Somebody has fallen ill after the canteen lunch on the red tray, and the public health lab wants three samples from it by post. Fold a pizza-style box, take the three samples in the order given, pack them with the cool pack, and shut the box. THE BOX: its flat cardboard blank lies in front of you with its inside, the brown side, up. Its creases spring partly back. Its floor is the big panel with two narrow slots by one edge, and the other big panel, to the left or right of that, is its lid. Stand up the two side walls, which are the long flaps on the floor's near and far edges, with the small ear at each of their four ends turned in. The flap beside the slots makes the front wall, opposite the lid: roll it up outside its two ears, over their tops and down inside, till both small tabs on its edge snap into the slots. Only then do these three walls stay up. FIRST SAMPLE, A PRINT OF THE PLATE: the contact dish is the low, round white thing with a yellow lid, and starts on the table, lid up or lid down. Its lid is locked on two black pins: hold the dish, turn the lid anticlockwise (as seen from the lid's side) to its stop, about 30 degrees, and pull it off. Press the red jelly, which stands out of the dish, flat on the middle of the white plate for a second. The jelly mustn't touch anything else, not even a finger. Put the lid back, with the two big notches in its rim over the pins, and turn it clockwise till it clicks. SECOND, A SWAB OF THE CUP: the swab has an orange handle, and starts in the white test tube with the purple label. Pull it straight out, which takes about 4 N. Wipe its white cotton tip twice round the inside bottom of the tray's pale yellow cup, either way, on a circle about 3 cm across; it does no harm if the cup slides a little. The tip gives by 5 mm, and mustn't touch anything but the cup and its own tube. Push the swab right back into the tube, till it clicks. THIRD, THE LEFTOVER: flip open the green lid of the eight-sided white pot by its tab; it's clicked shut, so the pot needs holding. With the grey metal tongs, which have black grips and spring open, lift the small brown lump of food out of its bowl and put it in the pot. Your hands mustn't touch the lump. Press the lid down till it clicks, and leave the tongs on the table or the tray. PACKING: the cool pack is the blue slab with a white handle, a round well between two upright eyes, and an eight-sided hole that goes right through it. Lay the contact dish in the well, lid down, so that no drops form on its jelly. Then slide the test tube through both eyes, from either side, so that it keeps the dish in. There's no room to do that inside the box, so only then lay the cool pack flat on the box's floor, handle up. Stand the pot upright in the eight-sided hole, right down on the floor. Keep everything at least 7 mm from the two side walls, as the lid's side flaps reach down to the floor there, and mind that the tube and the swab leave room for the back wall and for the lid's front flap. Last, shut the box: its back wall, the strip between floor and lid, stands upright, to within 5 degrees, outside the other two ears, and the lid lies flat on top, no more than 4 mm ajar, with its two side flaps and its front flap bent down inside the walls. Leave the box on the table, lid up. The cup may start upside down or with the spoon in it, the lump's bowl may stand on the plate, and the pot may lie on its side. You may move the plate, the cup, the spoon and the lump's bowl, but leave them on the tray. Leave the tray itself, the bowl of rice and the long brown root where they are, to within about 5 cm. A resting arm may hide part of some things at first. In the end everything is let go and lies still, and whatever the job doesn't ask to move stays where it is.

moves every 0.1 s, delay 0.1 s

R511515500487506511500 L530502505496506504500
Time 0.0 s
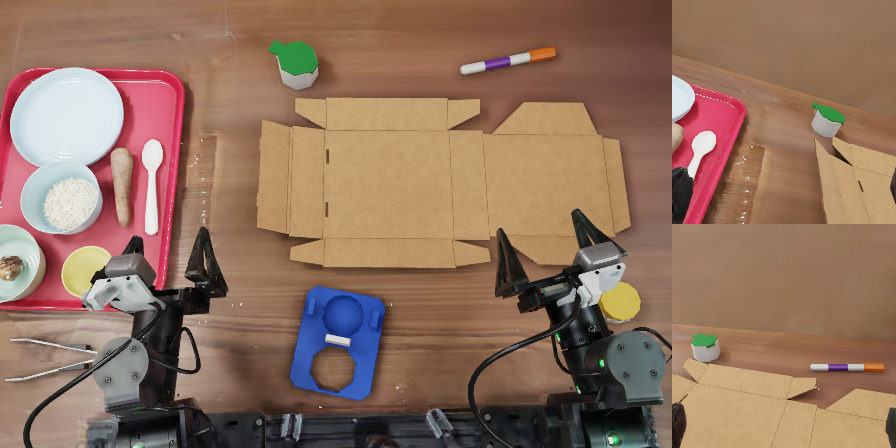C574 R560676304474502597597504526095 L445683303502510599595468502095

R522531499475512523500 L560503509493512507500
R530532498470519533491 L575503512491513511500
R532522498472523538491 L565496514492506513500
R530520499474526540486 L562488518494503513500
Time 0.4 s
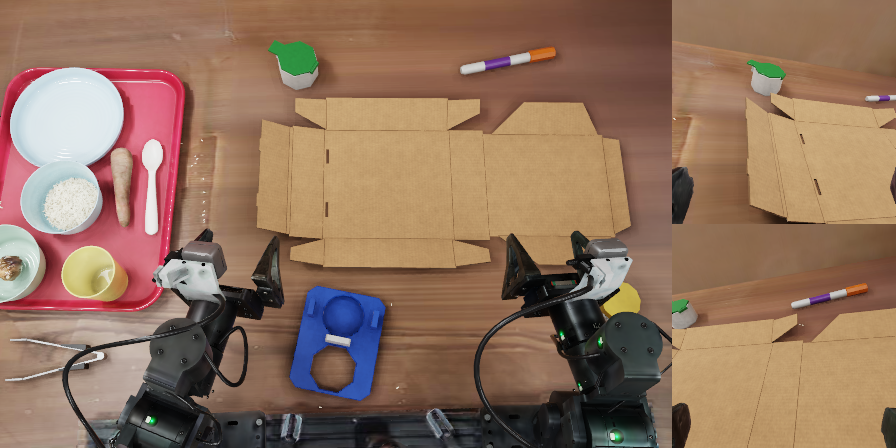C574 R569692303488533594595532501086 L474689305528525593595476478095

R528523500475528541491 L565484521496504512500
R526524500477530542487 L571484521496507510500
R527524500478533541490 L577483521496509508500
R527523501479536540486 L582486522495512507500
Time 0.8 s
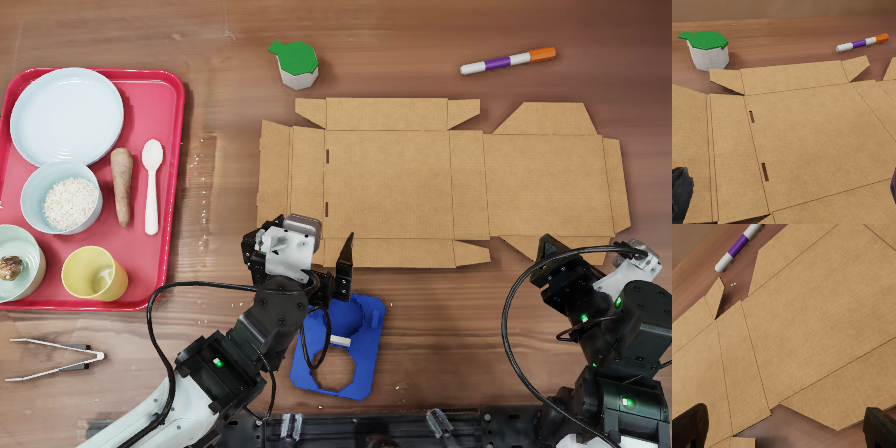C574 R578703302498557582573557462071 L495691309533540586594489469095

R527522503481538538490 L584490522494514507500
R528521505483540536486 L582504527493516508500
R529521506484542535491 L582515530492519508500
R520510508491530524487 L580525532492521509500
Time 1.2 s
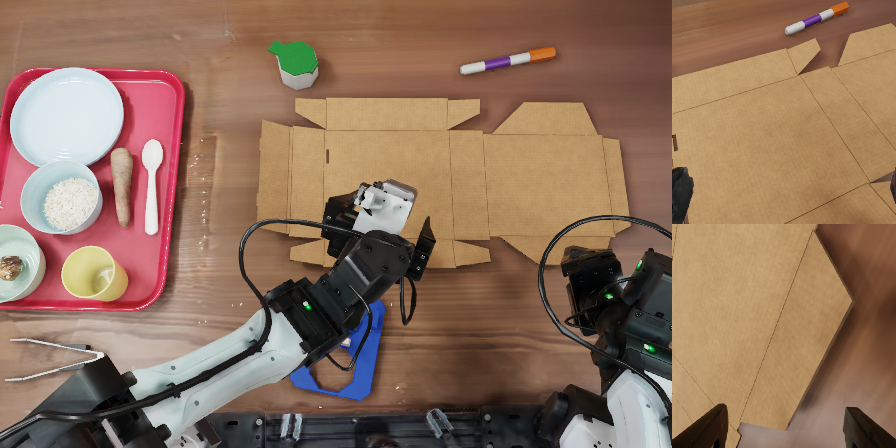C574 R586716299501579561526559423052 L520693317539552576590496457095

R511498509499518513490 L579529532491522509500
R506488512505508505495 L579529533491523508500
R506488511505504502500 L579528536492523508500
R506488511505503501500 L577528538492523507500
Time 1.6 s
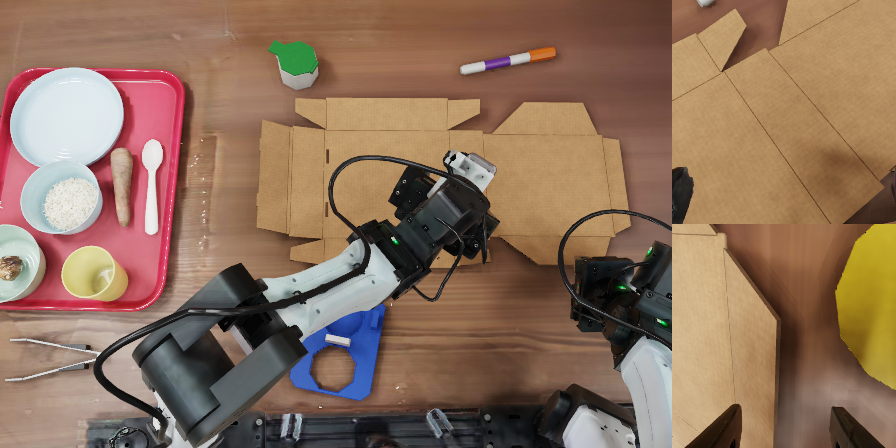C574 R589720299499585553502553416041 L545707326544568559580501439095

R506488511505502500500 L577529537492524507500
R504491508503501500500 L553515525496517503495
R502495504 L530502514500511498495
R501498501 L513492507502506497500
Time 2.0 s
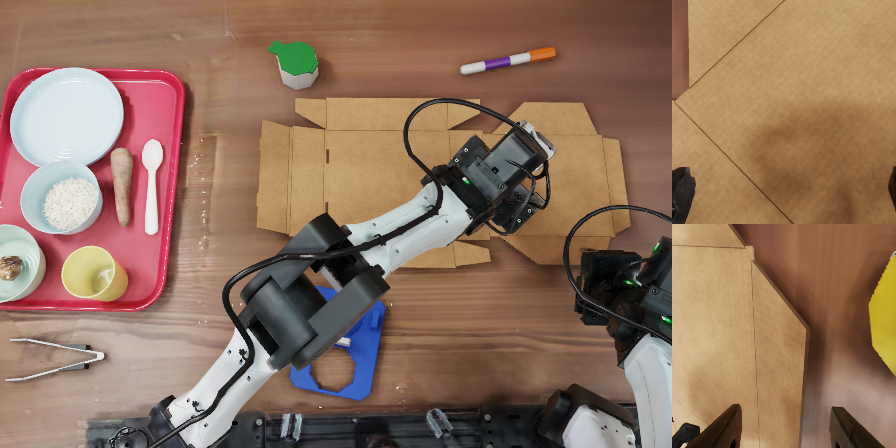C574 R590718301500582557500557418041 L564719335546578542567501425092

L510489508502504497500
L507492508502502498500
L506494507
L503498506
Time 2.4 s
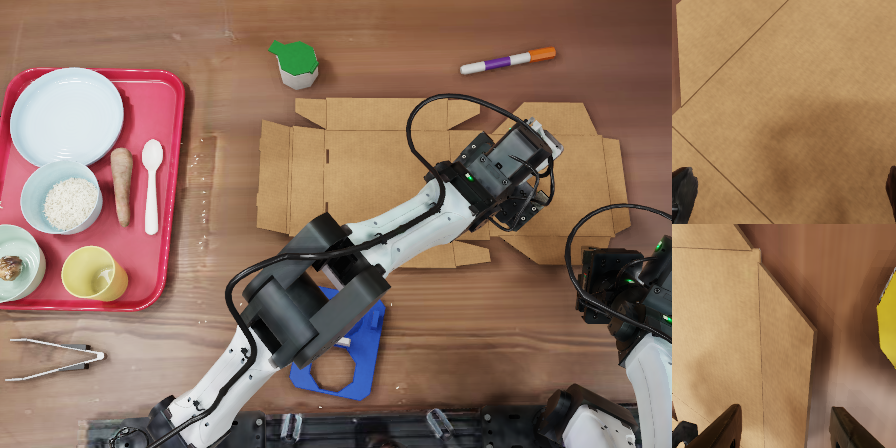C574 R590717302500582557499557418041 L566716336549577541564501423091

L502501503
L501502502
hold
hold
